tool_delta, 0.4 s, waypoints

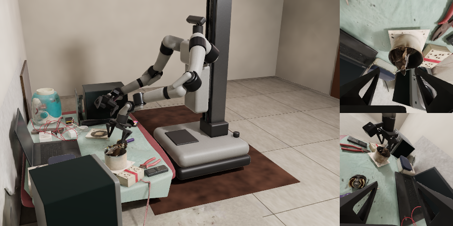R -385 647 1810, 0 28 -96, -78 -60 -17, 89. L -283 707 1547, -31 93 -21, 86 18 -48, 84. Base. Camera 873, 0 34 94, 100 0 0

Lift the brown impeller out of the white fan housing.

R546413503490510524500 L498505506499499500499
